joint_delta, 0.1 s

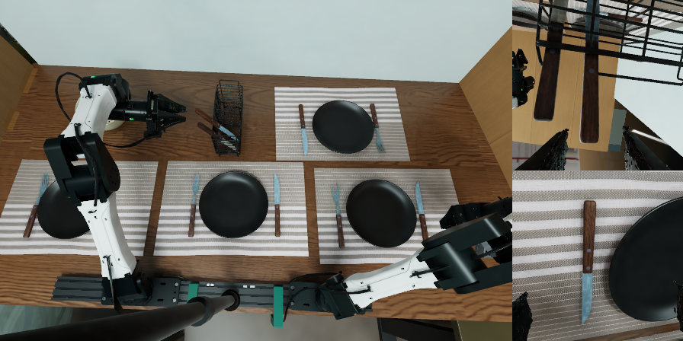R joints -60 122 112 -89 -4 113, 187 -573 145, -1 17 -99, -9 98 17, 85. L joints 10 137 118 -83 75 -85, 465 171 182, 13 -95 -27, 98 17 -11, 28. Camera 22 -50 861, 38 0 -92, 3 -100 1

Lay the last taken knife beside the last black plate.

R503500498501500500501 L476466442597508416499
